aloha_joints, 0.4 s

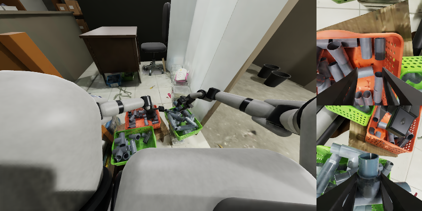R joints -40 44 -49 -85 -5 -21 -64, 504 -95 203, -9 57 -82, 83 49 25, 38. L joints -44 31 -66 -86 1 47 -48, 490 105 99, 0 -14 -99, -98 -18 3, 43. Torso joints 200. Base. Camera 64 60 700, 69 -1 -72, 0 -100 1
[-0.762, 0.543, -1.155, -1.503, 0.020, 0.823, -0.836, 0.48, -0.698, 0.774, -0.858, -1.483, -0.079, -0.359, -1.125, 0.42, 0.200, 0.000, 0.000, 0.000]

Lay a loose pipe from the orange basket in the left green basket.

[-0.709, 0.489, -1.129, -1.434, 0.014, 0.839, -0.801, 0.49, -0.706, 0.767, -0.847, -1.455, -0.163, -0.421, -1.129, 0.00, 0.200, 0.000, 0.000, -0.001]
